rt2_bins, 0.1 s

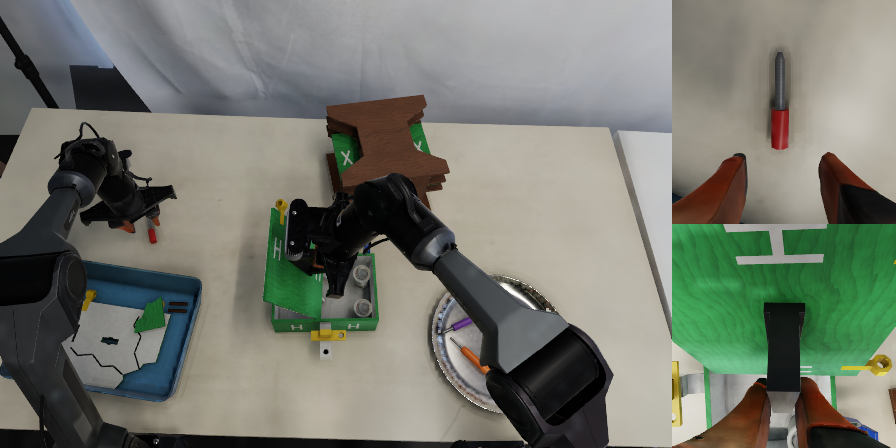R 305 7 186, 5 37 -93, 100 -2 4, 14. L 417 358 71, 2 0 -100, 39 -92 1, 36. Camera 7 -12 878, 46 -1 -89, 3 -100 2

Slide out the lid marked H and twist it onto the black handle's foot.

0 128 128 125 129 128 130 255 128 128 128 128 128 128 164
